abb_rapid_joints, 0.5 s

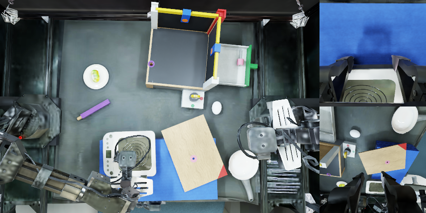R joints 6 -39 23 1 86 -1, -33 -256 297, -5 31 -95, -99 -14 1, 32. L joints -27 19 0 1 73 -119, -201 86 109, 3 1 -100, -2 100 1, 63. Camera -4 5 848, 8 -2 -100, 0 -100 2
T_ROB_R: MoveAbsJ [6.0,-39.1,23.4,1.4,86.3,-0.6], vmax, fine, tool0;
T_ROB_R: g_MoveTo 31.8;
T_ROB_L: MoveAbsJ [-26.8,18.8,-0.3,0.7,72.6,-119.2], vmax, fine, tool0;
T_ROB_L: g_MoveTo 62.8;

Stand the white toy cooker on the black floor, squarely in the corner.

T_ROB_L: MoveAbsJ [-26.1,18.5,-0.6,0.8,73.0,-119.5], vmax, fine, tool0;
T_ROB_L: g_MoveTo 64.2;
